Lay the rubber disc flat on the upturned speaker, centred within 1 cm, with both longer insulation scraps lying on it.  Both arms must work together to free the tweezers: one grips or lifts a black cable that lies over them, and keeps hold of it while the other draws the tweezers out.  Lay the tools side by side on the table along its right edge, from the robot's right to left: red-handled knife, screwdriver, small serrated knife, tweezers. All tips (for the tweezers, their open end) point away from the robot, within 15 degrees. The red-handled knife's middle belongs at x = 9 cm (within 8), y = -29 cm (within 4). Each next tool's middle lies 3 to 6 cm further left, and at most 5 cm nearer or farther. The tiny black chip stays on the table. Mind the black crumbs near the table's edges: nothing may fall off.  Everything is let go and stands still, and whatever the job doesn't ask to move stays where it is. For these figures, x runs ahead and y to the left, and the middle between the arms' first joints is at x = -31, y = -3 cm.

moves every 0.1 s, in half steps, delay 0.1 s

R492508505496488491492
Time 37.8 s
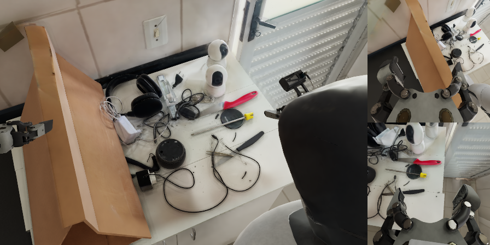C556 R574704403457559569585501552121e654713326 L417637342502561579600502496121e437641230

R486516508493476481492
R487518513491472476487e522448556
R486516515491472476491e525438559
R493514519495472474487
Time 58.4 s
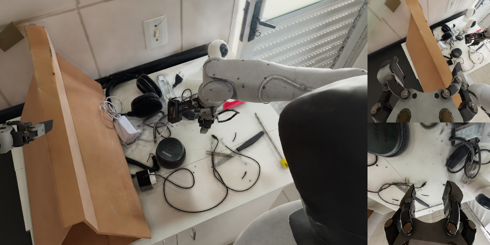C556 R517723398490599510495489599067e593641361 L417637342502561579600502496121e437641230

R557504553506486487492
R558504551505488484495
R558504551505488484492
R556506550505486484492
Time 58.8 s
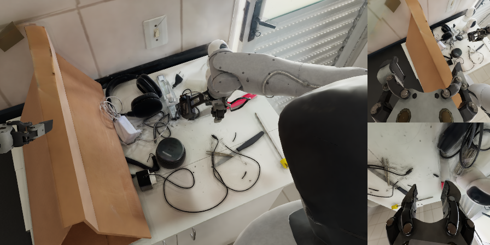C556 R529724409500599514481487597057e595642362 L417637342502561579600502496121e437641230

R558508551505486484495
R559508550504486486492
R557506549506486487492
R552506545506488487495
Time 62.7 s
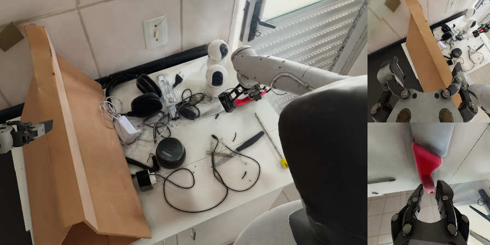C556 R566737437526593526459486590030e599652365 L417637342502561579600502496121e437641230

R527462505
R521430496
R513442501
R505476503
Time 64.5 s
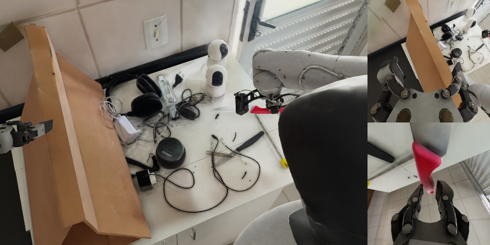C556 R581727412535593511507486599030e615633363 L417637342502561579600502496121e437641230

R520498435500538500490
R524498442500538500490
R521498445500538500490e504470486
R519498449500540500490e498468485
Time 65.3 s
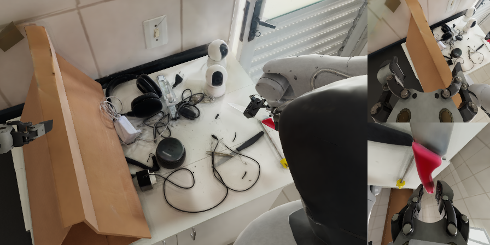C556 R587727391535593491556486581030e619626359 L417637342502561579600502496121e437641230

R515500460500540500490e512484491
R514502462500540500490e511482490
R516504465501538498490
R515508464500538500490
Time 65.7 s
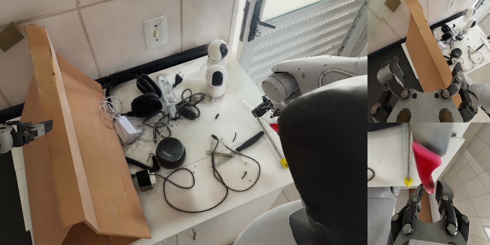C556 R590728382531593481578486561030e622624358 L417637342502561579600502496121e437641230

R511520474500526500490
R507528485500514500490
R503528490500508500490
R502524492500506500490
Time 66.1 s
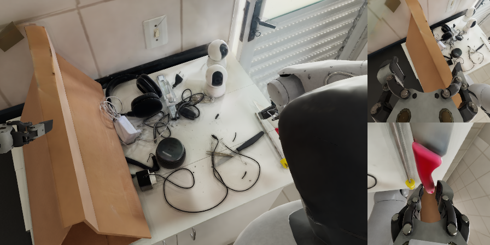C556 R592732378528593477587486548030e625625359 L417637342502561579600502496121e437641230

R503518495500506500490
R503516495
R503514495500504500490
R501514494
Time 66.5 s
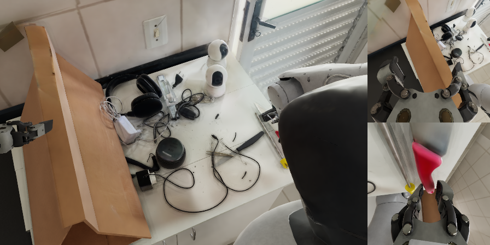C556 R592735377527593476588486545030e626627360 L417637342502561579600502496121e437641230

R502512497498504499490
R502512497
R501508498500502500514
R500504500500502500505
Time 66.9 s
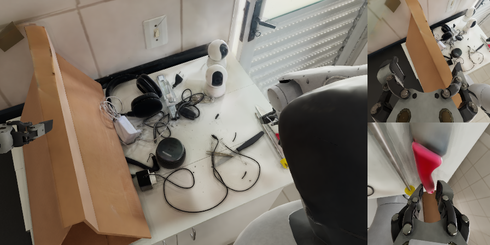C556 R592737376527593475589486544030e626628360 L417637342502561579600502496121e437641230

hold
hold
hold
hold
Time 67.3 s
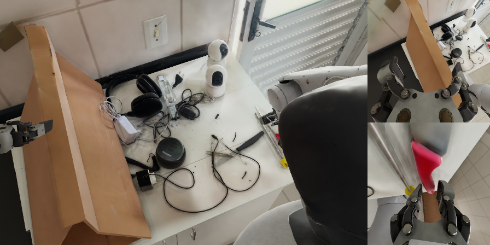C556 R592738376527593475589486543035e626628360 L417637342502561579600502496121e437641230

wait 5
R481466512503502502500
R464432525505506503500
R440442534515514507500
R430474530523520509500
R454492514515512507500
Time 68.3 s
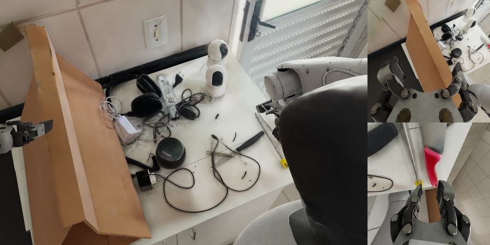C556 R582729381521596480594486532035e624625359 L417637342502561579600502496121e437641230

R452496513513512506494
R439500519519520507494
R427500521523522509494
R428500519522522511500e475504503
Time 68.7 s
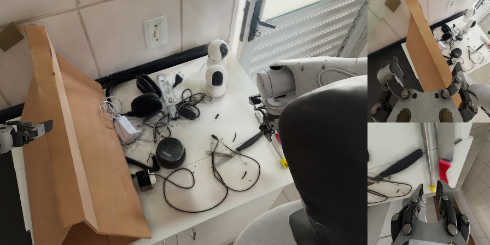C556 R571728385514599490598488517029e621626360 L417637342502561579600502496121e437641230

R426500518522522511495e468500502
R431498521524524507500
R433498518521520508495
R446498516517516506500
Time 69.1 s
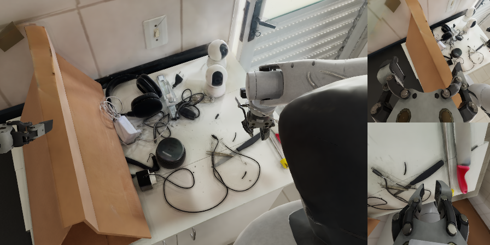C556 R557728388506600503600494498024e615626359 L417637342502561579600502496121e437641230

R457498516514514504500e454484486
R478498510509506501500e463480484
R482496510509504501500
R479498511509506501500
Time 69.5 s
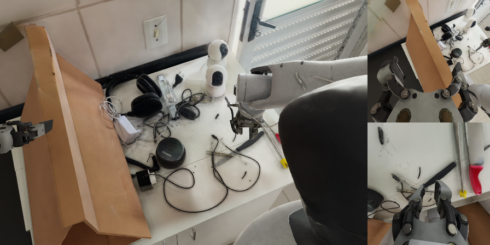C556 R551728390504599510599497490022e608623357 L417637342502561579600502496121e437641230

R476498509508506502500e464484483
R479500504506506501500e460478478
R488496512507504500500
R488498509506502501500
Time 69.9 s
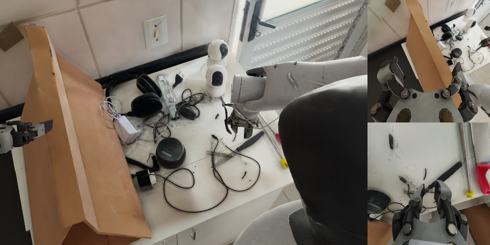C556 R547728391503599513599498486022e603621355 L417637342502561579600502496121e437641230

R489498507506504501500e467482478
R488500504506504501500e459478471
R489496510507502500500
R493496508
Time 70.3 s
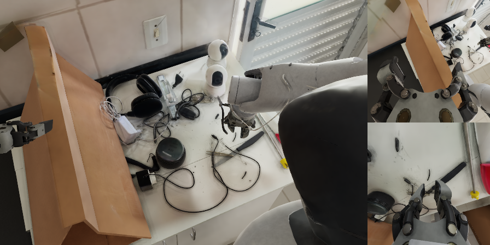C556 R544728392503599516599500483022e598618352 L417637342502561579600502496121e437641230

R498498503e487494490
Re489494491
hold
hold
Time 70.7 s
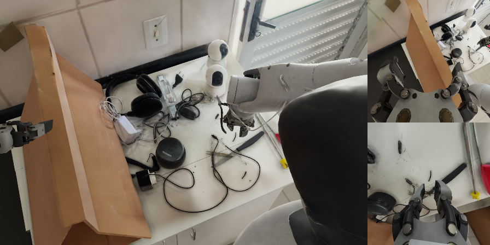C556 R544728393502599517598501483022e596618351 L417637342502561579600502496121e437641230

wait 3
R499530502
R499560502
R502556497
R502534497e473512495
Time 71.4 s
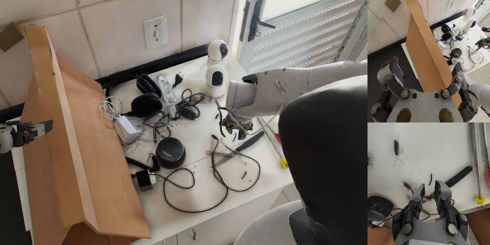C556 R544734393502598517599501483022e594620352 L417637342502561579600502496121e437641230

R499522502e471504490
R502514504
R501510503
R499506502500500500478
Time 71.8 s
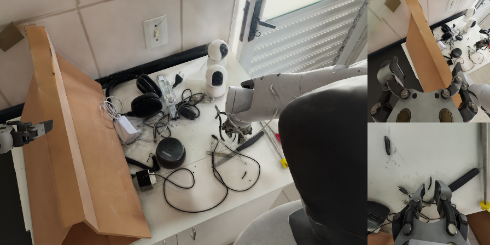C556 R544739392502599517599500483022e590622351 L417637342502561579600502496121e437641230

R499502502500500500478
R499500502500500500489
hold
hold
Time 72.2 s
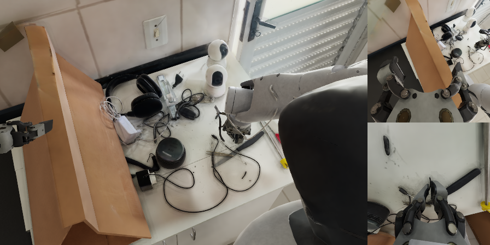C556 R544739392502599517599501483004e590621351 L417637342502561579600502496121e437641230

hold
R500456500
R500410500
R497428505e509456470
R497472505e499480483
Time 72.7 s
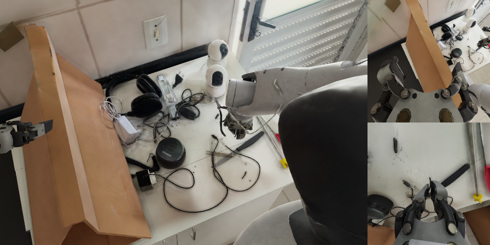C556 R544730392503599517599500483004e592618349 L417637342502561579600502496121e437641230

hold
hold
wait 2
R478494489502486501497
R455490482502470501497
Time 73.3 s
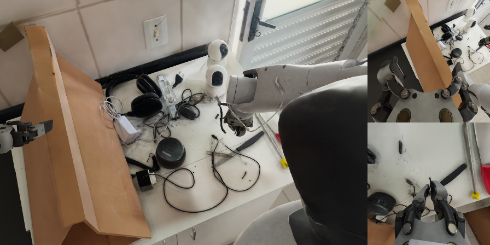C556 R543728392502598518599501486004e590616346 L417637342502561579600502496121e437641230

R440488475502462501497
R439488477503464502497
R439488477503464502500
R441486478503464502500
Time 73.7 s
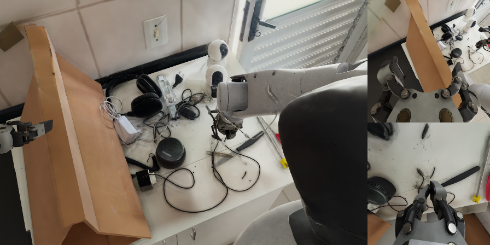C556 R533726388497598518600501510000e588615345 L417637342502561579600502496121e437641230

R441486478503464502500
R500500500500500500500
R500500500500500500500
R499500502500494500500
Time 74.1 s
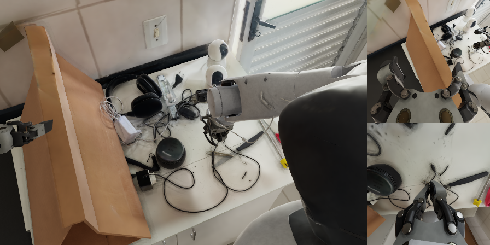C556 R527725386494598519597502523000e585616343 L417637342502561579600502496121e437641230

R487498494
hold
hold
R510504506500514500514
R521508512498528499508
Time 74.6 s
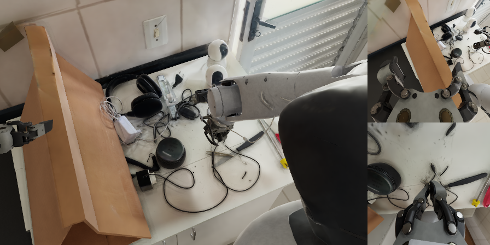C556 R526725385493598519597502524001e585616343 L417637342502561579600502496121e437641230

R527510517498534499508
R527510521498536499500
R528512519498536499508
R528516519498534499506
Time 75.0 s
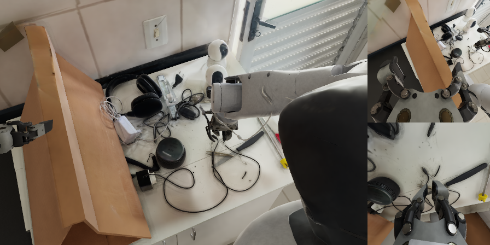C556 R531726388499598518600501500011e585617345 L417637342502561579600502496121e437641230

R524540515499528497507
R518562513501522498500
R511552505498512499500
R504532500
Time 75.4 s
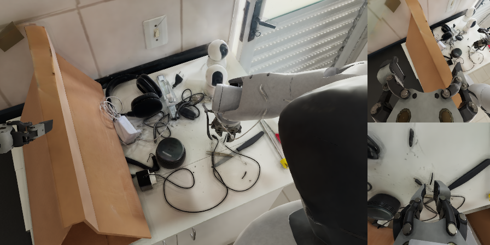C556 R535736391503598517598500481018e585622348 L417637342502561579600502496121e437641230

R501520503
R502518501
R500512500
R499506502500500500482
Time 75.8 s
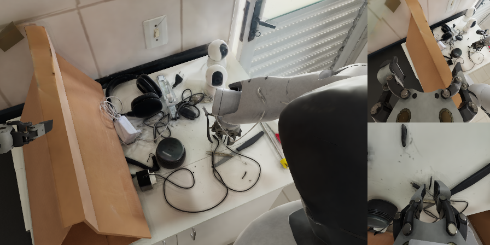C556 R535739391503598517598500481018e584624349 L417637342502561579600502496121e437641230

R499502502500500500482
R499500502500500500491
R500500500
hold
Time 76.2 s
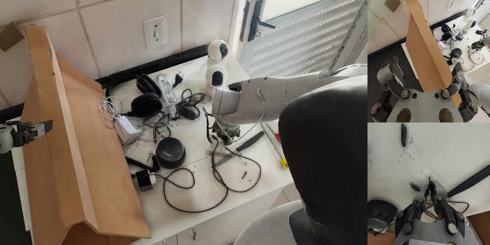C556 R535739391503598517598500481003e584625349 L417637342502561579600502496121e437641230

hold
R500456500
R500410500
R497428505
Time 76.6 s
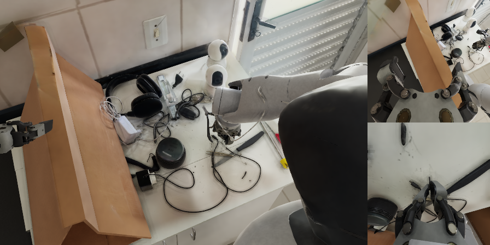C556 R536734390504599516598499481003e584623348 L417637342502561579600502496121e437641230

R499472506
hold
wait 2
R482494491502486501498
R462488482502470501498
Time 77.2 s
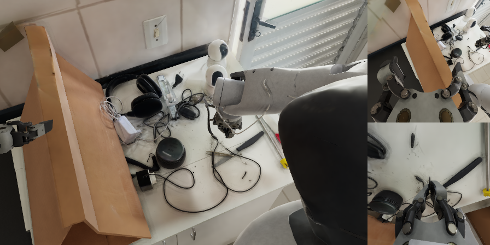C556 R535728391502598518599500485003e586619346 L417637342502561579600502496121e437641230

R447486475502462501498
R446486477503464502498
R447486480503464502498
R450484479503462502498
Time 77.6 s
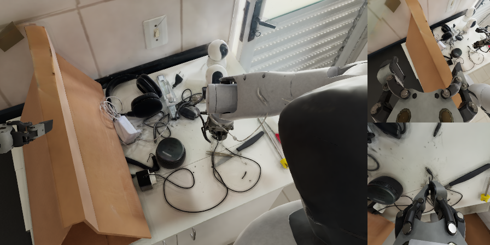C556 R526726387498598519600501508003e583618344 L417637342502561579600502496121e437641230

R450486479503464502498
R448486478502464501498
R447488480502464501498e492512505
R447490480503464502498e498516511
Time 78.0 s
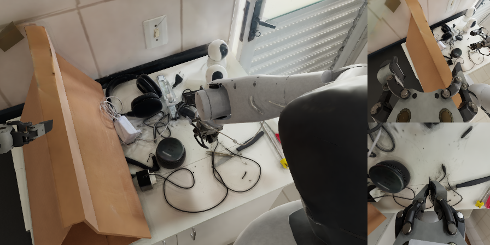C556 R516723383492598520594501534003e580618342 L417637342502561579600502496121e437641230

R447494475501464503498
R449494476501464503498
R449496476502464501498e490518505
R449496476502464501498e491524511
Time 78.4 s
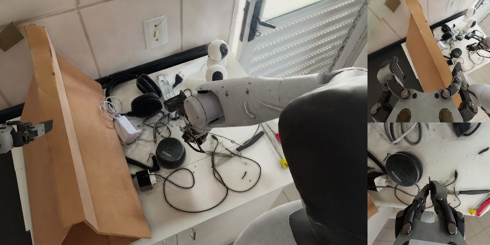C556 R507721379486597519582500558003e578621342 L417637342502561579600502496121e437641230

R446498474500464504498
R448498478501464503498
R453500476502466501498
R458502481502470501498e491528511
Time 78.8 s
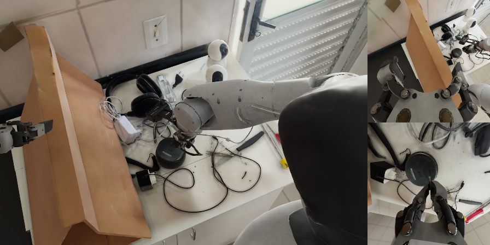C556 R495721374480597515561501579003e575625343 L417637342502561579600502496121e437641230

R469502486502478501498e499530518
R474508484498486503498
R482512491499488502498
R487514494500490500498
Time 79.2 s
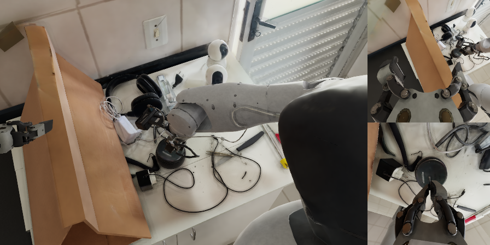C556 R490722372477597513550500586002e574630345 L417637342502561579600502496121e437641230

R490514494500494500498e499524513
R491510495500494500498e504524516
R489510491497494501498
R489508495
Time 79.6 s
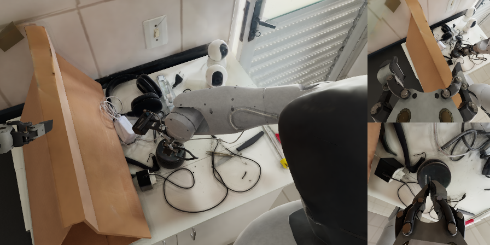C556 R489724372477597512547499588002e573633346 L417637342502561579600502496121e437641230

R490510497500494500498
R495506497500496500514e502514508
R498502499500498500511e505510510
R498500496499500502508
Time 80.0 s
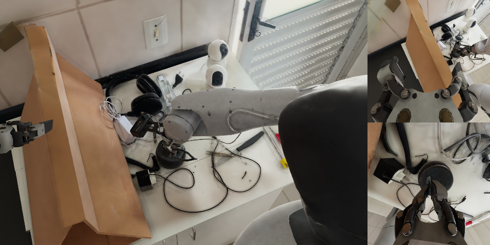C556 R488726371477597512544499590008e573635347 L417637342502561579600502496121e437641230

hold
hold
hold
hold
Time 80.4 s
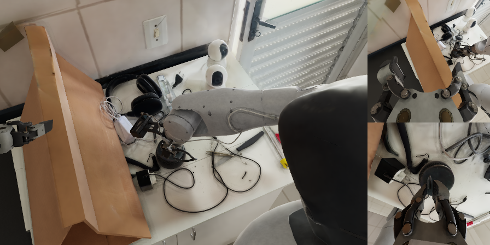C556 R488726371477597512544499590012e574635347 L417637342502561579600502496121e437641230

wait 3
R516478496500490500500
R535454493500480500500
R551466493501472498500
R561492492500466496500e560478529
R568508488500464496500e560488532
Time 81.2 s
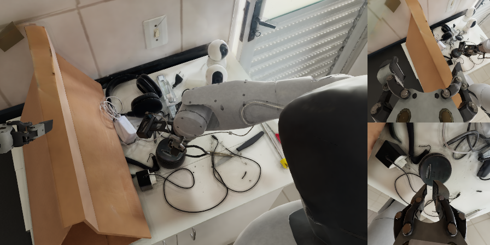C556 R496721369477597509525498597012e582628350 L417637342502561579600502496121e437641230

R565508486497464498500
R565508486499464497500
R565508490499466497500
R566508488499464497500
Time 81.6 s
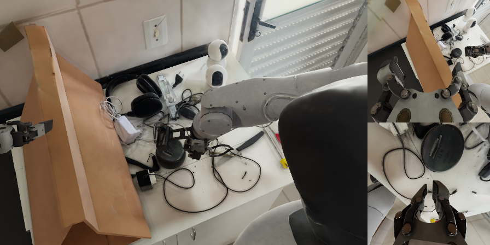C556 R507722366477597502502498600012e591626354 L417637342502561579600502496121e437641230

R565508490500464496500
R565508490500464496500
R563508489499464497500e553502516
R563508489499466497505e555506517
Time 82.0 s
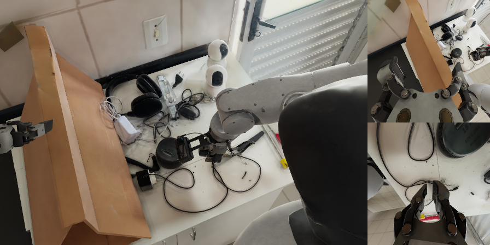C556 R519724364479598497474498597012e600623356 L417637342502561579600502496121e437641230

R562510486499466497505
R563510484499464497500
R564508487499464497500
R560508490499468497500
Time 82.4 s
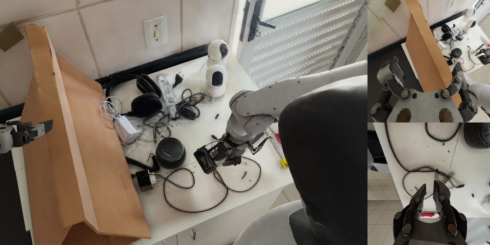C556 R533726361483598491447498585016e611624358 L417637342502561579600502496121e437641230

R553508490499474497500
R543506491499478497500e537512508
R524502496498488499500e524512507
R518502494498492499500
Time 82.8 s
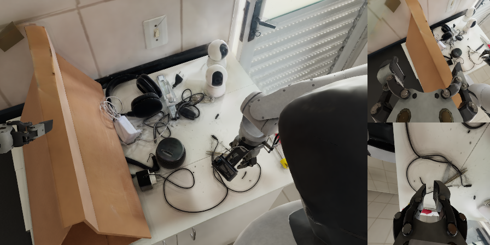C556 R541727360486598489435499576016e618624359 L417637342502561579600502496121e437641230

R520504494498490499500
R521504492498488499500
R518504497501490498500
R516504496501492498500
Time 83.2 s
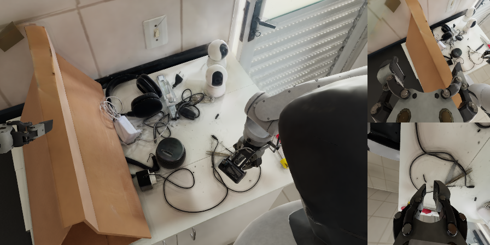C556 R545727359487598488429499570016e621625359 L417637342502561579600502496121e437641230

R515502495498494499500
R514502497498494499500
R514502499500494500500
R513502498500494500500
